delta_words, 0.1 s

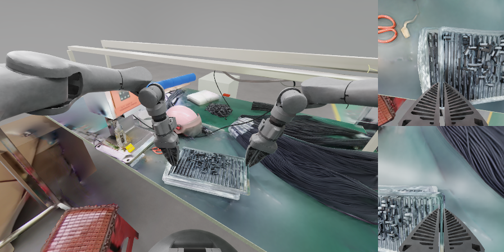R 279 533 502, -20 98 6, 94 21 -27, 7. L -68 533 505, 19 98 -5, 94 -20 -27, 7. Base. Camera 617, 0 54 84, 100 0 0

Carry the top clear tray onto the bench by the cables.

R right 0 close 7 L right 0 close 7 B494493494
